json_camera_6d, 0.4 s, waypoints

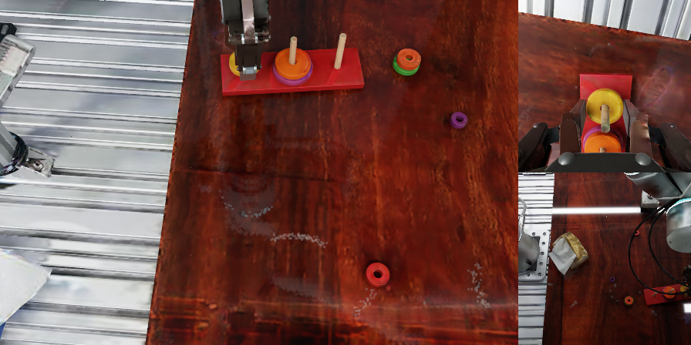R -16 -143 654, -1 45 89, -10 -89 45, 40. Camera 557, 1 -45 -89
{"arm": {"position": [-0.016, -0.143, 0.654], "rotation": [-0.995, 0.089, -0.055, -0.104, -0.889, 0.446], "gripper": 0.040}}

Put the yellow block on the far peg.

{"arm": {"position": [-0.014, -0.140, 0.659], "rotation": [-0.995, 0.088, -0.052, -0.102, -0.888, 0.449], "gripper": 0.000}}
